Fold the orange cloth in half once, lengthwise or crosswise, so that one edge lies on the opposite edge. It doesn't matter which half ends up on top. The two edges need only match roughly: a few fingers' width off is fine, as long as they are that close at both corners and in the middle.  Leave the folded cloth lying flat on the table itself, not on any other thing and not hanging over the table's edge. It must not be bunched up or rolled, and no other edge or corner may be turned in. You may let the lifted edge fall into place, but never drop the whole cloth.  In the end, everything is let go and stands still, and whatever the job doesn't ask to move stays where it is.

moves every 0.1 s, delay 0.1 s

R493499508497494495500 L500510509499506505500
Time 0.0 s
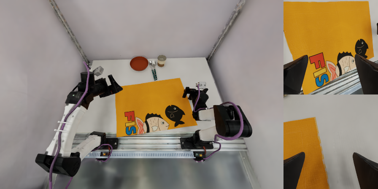C560 R585692372509523597599503490091 L454651350542560568585447494090

R485497516493489490500 L500521518499511509500
R479495523490484485492 L501529526499516514492
R473490529490480483492 L502528530501520515492
R471493527489478481490 L502521531504522515490
R472498523487478481495 L503512533507524514500
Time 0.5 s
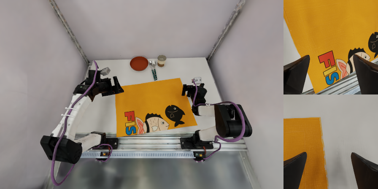C560 R580690380500531595599489504083 L454666356541573555590459488083

R472502521486477480492 L504509534508525514493
R472505520485477480495 L504510534508525514500
R473507518484477480492 L505513532507525514493
R473507517484477480495 L504514531506525514495
R475507516485477481493 L505514529505525515493
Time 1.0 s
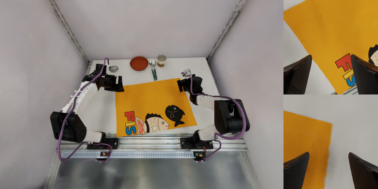C560 R571690389487546588591469529072 L453676367540580544590474465073

R475507515485476481495 L504514528504525515495
R476508513485476481493 L503515525503524516493
R476508512485476481495 L501517522502524517495
R476507511485476481493 L500517520501523517493
R477508510485476481495 L500517519501523518495
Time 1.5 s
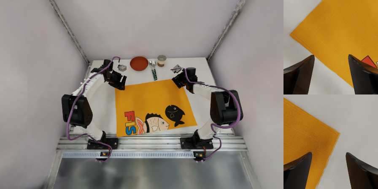C560 R565692397480563575572458555064 L454684376536587534581489442065

R479509509485476481492 L499517518500523518492
R480510507485477482495 L499516518500523518495
R481510505485477482495 L498516516499523518495
R482510504485477482500 L498516515499523518500
R483510504485477481500 L498515514499523518500
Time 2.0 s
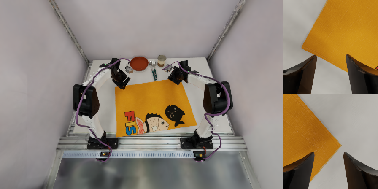C560 R558695403478578559546455577055 L454693384526593525565503424056

R485511503485477480500 L498514513498523518500
R487512502484478480500 L498513513498523518500
R489513500484479480500 L497512512498522518500
R494509496487484484500 L497508507498517514500
R495509493488485485500 L497506505498516513500
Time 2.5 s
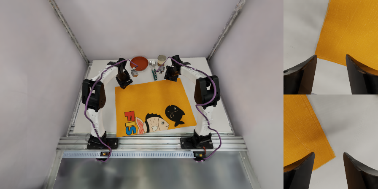C560 R553699408484589542517460590055 L454700389513597519544511411056

R496507492489486487500 L497504504498515512500
R495505497490486487500 L499503506499514511500
R495505497492489490500 L500503504498512509500
R495506495491489490500 L500504503498511509500
R495506494491489490500 L500503503498511509500
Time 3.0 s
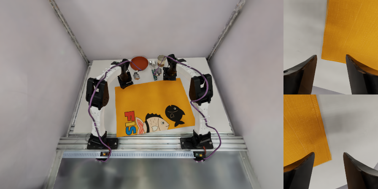C560 R552702409490594533501467594055 L453702391505598517530514406056

R494505497491488489500 L500504504498512510500
R494505496491488489500 L500504503498512510500
R496504493492491492500 L500502502498510507500
R498502491493494494500 L500499500498507505500
R499500491495496496500 L500496500498505503500
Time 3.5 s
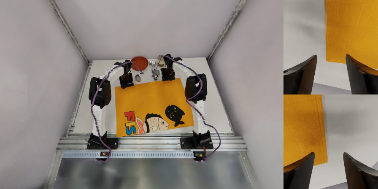C560 R550704410496596526489474596055 L453705393499599516520516403056

R499498494497497497500 L501496500499503502500
R497498495497497498500 L501497499498503502500
R497499495497498498500 L501498498498502502500
R497499495497498498500 L501498498498502502500
R497499495498498499500 L501498498498502502500
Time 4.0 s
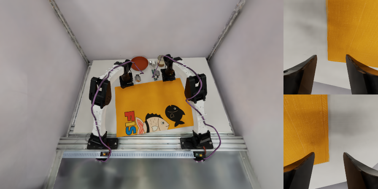C560 R551704409496597525488475596055 L453704394499599516519516403056

R497499495498498499500 L501498498498502502500
R497499495498498499500 L501498498499502501500
R497499495498498499500 L502498498499502501500
R497499495498498498500 L502498498498502501500
R497499495498498498500 L501499497498502502500
R497499495498498498500 L501498497498502502500
R497499495498498499500 L501498497498502502500
R496499495498498499500 L502498497498502501500
R497499495497498499500 L502498498498502501500
R497499495498498499500 L502498498498502501500
R497499496 L502498498499502501500
R497499497 L502498498499502501500
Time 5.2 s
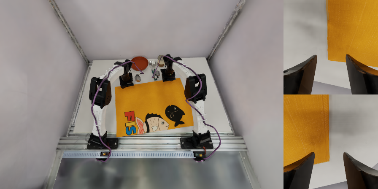C560 R551704409497597525487475596055 L453704394498599516519516403056

R497499496 L501498498499502501500
R497499497 L501499497498502502500
R497499496 L501499496498502502500
R497499497 L501499496498502502500
R497499497 L501499496498502501500
R497502497 L501501498498502501500
R497504497 L501504499498502501500
R497506498 L500506501498502502500
R497509498 L500508503498502502500
R497511499 L500509505498502501500
R497514499 L500506507
R497516498 L500505507
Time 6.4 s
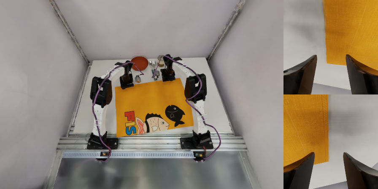C560 R551704410497597525487475596055 L453708394498599513518514403056

R498518497 L500504506
R498516496 L501504505
R498516496 L501506504
R498516497 L500508502
R498515497 L500509501
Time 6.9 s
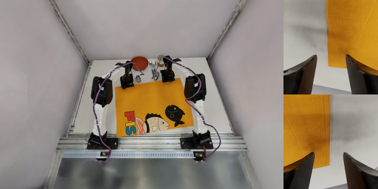C560 R551707409497597525487475596055 L453709395498599515518515403056

R498516497 L499511499
R498517497 L498514497498502502500
R498516497 L498515496498502502500
R498517497 L498516496498502502500
R498520496 L498515497498502501500
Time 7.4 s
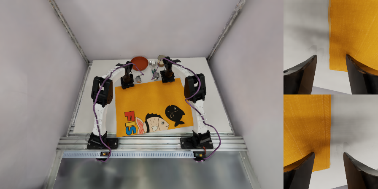C560 R551709410497597526487474596055 L454711396498599516518516403056

R498521495497499499500 L497515497498502501500
R500500500500500500500 L500500500500500500500
hold
hold
hold
R500504500500500500481 L499504500500500500481
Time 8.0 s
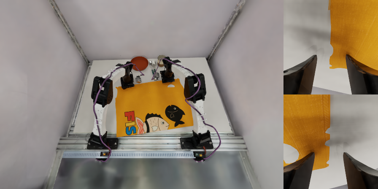C560 R551709410498597526487474596055 L454711396498599516518516403056

R500507500500500500481 L499507500500500500481
R500510500500500500486 L499510500500500500486
R500513499 L499512500
R500515498 L499514499
R501515497 L500515499
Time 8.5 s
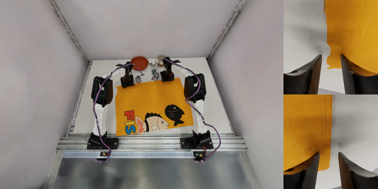C560 R550710411497596527487472595037 L454711396498599517518517403037

R501514497498500500463 L500515498499500500464
R501514496498500500463 L500515498499500500464
R500513496498500500476 L500514498499500500476
R500512496498500500492 L500512496498501500493
R500511496498500500492 L500512496498501500493
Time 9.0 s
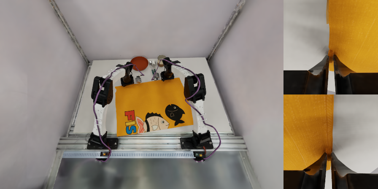C560 R550711411497596528487472595009 L454712397498598518518518403009

R500511496497500500492 L500512496497500500493
R500511495 L500512496
R500511495 L501512496
R500511495 L501512496
R500510495 L500512496
R500511495 L500512496
R500510495 L500512496
R500510495 L501512496
R500510495 L500512496
R500510496 L500512496
R500510495 L500512496
R500510495 L501512496
R500510495 L501512496
R500510495 L500512496
R500510495 L500512496
R500510495 L500512496
R504496496497499500492 L497498495497501500493
R507483497496498500492 L493485495496502501493
R507466497499498501492 L494468495500502502493
R505448498504498501492 L496451496504502502493
R504429499510499502492 L496432498510502502493
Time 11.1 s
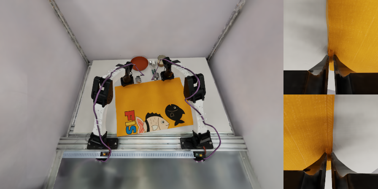C560 R550710410497597526486474596009 L453711396498599517517517403009

R505408501516499502492 L497413501515502503493
R505413502515499502492 L495422502514501503493
R506428502513499501492 L495442501511501503493
R507432500513500500492 L495445499510500504493
R507428497514500500492 L496437496512500504493
